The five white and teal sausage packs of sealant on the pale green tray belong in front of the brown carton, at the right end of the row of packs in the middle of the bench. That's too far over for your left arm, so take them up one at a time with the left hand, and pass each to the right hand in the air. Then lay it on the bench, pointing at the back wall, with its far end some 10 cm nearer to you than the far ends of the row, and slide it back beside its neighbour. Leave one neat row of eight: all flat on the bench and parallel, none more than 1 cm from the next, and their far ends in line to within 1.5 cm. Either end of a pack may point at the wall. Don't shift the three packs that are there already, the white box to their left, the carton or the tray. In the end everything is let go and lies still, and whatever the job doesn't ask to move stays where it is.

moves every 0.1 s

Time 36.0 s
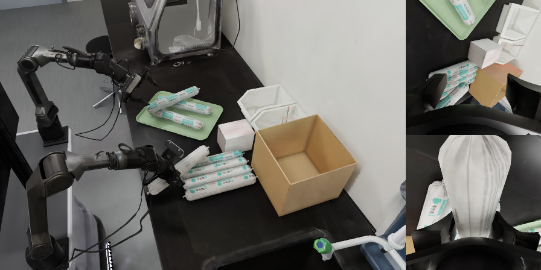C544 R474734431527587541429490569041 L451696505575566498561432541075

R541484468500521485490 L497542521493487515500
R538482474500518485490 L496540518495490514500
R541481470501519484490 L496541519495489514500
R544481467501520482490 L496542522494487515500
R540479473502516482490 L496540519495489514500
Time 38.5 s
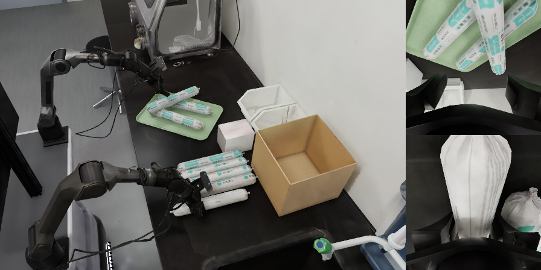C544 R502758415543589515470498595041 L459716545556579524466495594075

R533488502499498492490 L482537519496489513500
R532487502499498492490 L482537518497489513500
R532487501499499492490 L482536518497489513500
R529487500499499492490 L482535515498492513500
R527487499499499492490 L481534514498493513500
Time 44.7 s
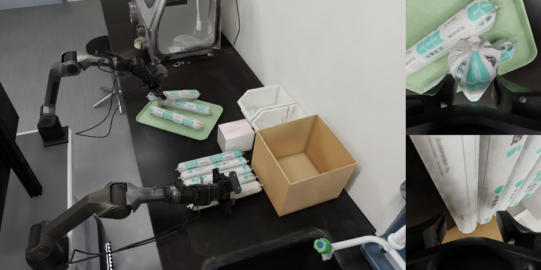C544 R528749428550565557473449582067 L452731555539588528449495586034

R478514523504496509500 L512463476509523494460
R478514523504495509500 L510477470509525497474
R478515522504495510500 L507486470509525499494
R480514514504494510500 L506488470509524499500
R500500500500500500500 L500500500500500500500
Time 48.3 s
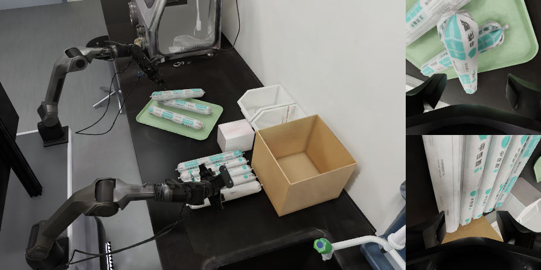C544 R513736426533567567459446574067 L451731572553585502451529582076

R483483507498488491500 L502495499497499497500
R482483508498488491500 L502495497497499498500
R479482510498487491500 L502496498497499498500
R484486505498490493500 L501496497497499499500
R481485508499488492500 L501496498
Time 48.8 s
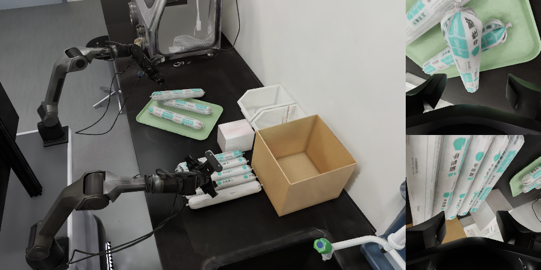C544 R504728432527565571441453565067 L452731572554584501451531582076

R477484510499486490500 L500497498
R484489506499489492500 L499499499
R481488508500488492500
R477488510500487491500
R471486513500484489500
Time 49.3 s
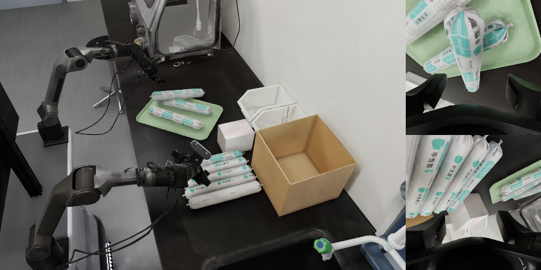C544 R494722438521562575424462553067 L452730572555584500451532581076

R469485515501482488500
R467487515501482488500
R467489514502483488500
R468491513502483488500
R468492514502483489500
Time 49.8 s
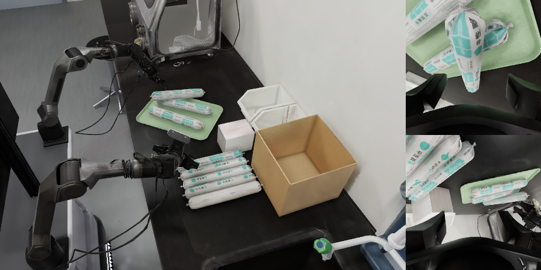C544 R479715446511558581407477530067 L452730572554584500451532581076

R467494514503483489500
R466495514503483489500
R468497513504484489500
R472498511504486491500
R478500508503489493500
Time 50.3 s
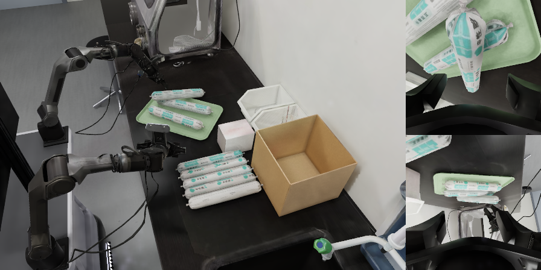C544 R465710452502554584400493506067 L452730572554584500451532581076

R483502506503491495500
R486503504502492497500
R489504503502494498500
R491505502502495499500
R492505502502496500500
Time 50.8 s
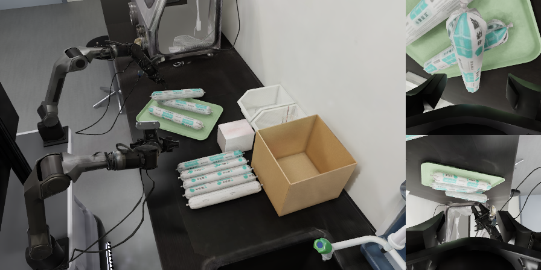C544 R459708455498552585400502496067 L452730572554584500451532581076

R495506501502497501500
R496506501501497501500
R495506501501497500500
R495505501501497501500
R497506500
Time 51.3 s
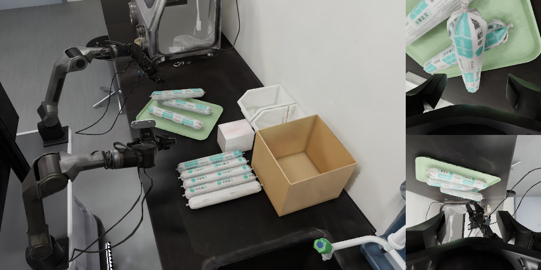C544 R456707456496551586401506492067 L452730572554584500451532581076

R500507499501499503500
R501508499501499503500
R501508498501500503500
R501508498501500504500
R502508498501500504500
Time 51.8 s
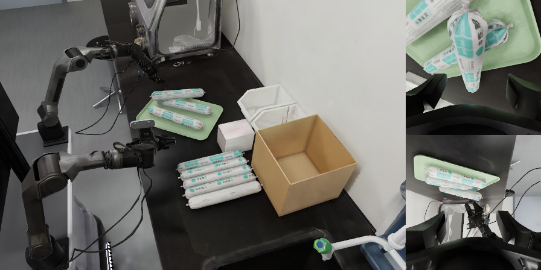C544 R456707456495551586401506491067 L452730572554584500451532581076

R503507498500500503500
R503507498
R502506499
R502504499
R501502500
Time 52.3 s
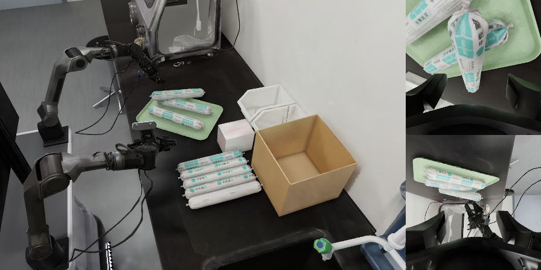C544 R456709456494551586400504491067 L452730572554584500451532581076

hold
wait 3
L504502501500500499500
L507503501
L514512502501500498500
L520519502
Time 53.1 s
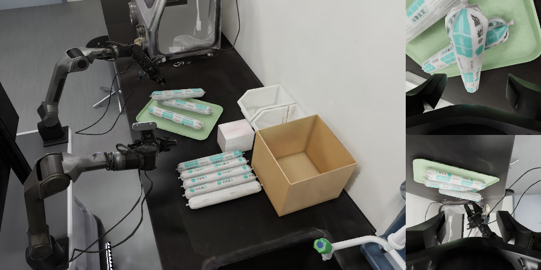C544 R456709456494551586400503491067 L454732573555584500451532581076

L524526501
L525528499500501499500
L522525498
L519521498
L515515498500500499500
